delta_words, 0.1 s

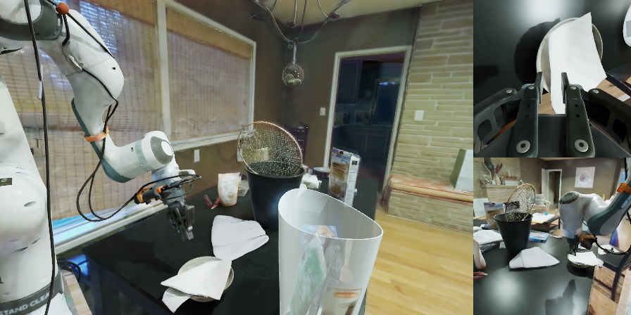R -150 403 663, 36 89 -28, 70 -46 -55, 25. Camera 547, 0 21 98, 100 -2 0

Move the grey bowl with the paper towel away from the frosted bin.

R left 3 down 27 cw 1 open 1
